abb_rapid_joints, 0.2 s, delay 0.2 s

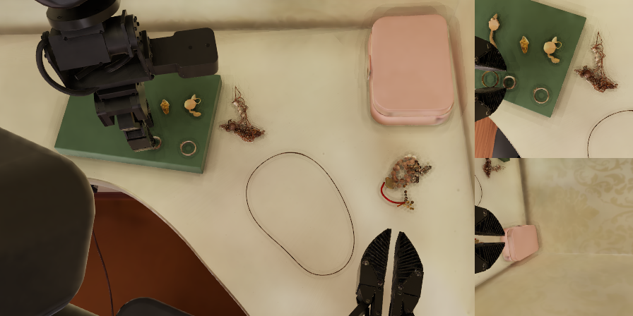R joints 73 -9 -6 -147 -9 -5 5, 257 -220 200, 95 16 -28, 16 -99 -3, 8. L joints -87 39 -106 -106 112 69 33, 331 144 62, 0 0 -100, -85 -52 0, 21. Camera 68 -185 870, 31 22 -93, 38 -92 -9
T_ROB_R: MoveAbsJ [73.4,-8.7,-5.9,-147.4,-8.6,-4.9,5.0], vmax, fine, tool0;
T_ROB_R: g_MoveTo 7.7;
T_ROB_L: MoveAbsJ [-86.7,38.8,-105.7,-106.3,112.1,68.9,33.3], vmax, fine, tool0;
T_ROB_L: g_MoveTo 21.1;

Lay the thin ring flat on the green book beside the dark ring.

T_ROB_R: g_MoveTo 7.2;
T_ROB_L: MoveAbsJ [-85.9,42.1,-106.2,-107.3,110.7,68.3,32.7], vmax, fine, tool0;
T_ROB_L: g_MoveTo 10.8;
